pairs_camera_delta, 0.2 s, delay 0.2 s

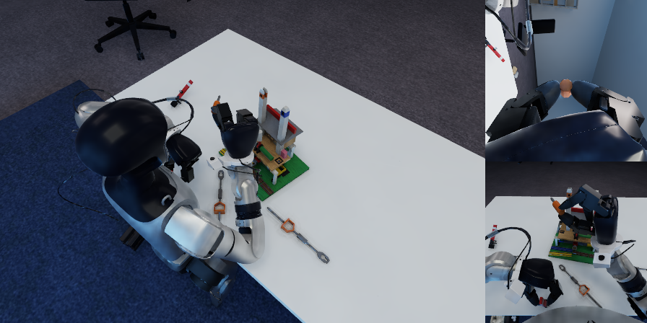R -61 -123 716, -53 -73 43, -2 -50 -87, 12, tips -12 75 127, -12 95 124, -49 43 59. L -192 51 847, -34 83 44, 77 52 -38, 22, tips 7 66 126, 8 96 132, 46 40 57. Camera 794, 0 -58 -81

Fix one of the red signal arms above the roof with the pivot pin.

R: position x=+0 y=+0 z=+0 rotation rx=-0.1 ry=+0.0 rz=+0.0 grip=-12 index index_x=+0 index_y=+0 index_z=+0 | L: position x=+0 y=+0 z=+0 rotation rx=+0.4 ry=-0.2 rz=+0.2 grip=-22 thumb thumb_x=-2 thumb_y=+10 thumb_z=-3 index index_x=-2 index_y=-9 index_z=-3
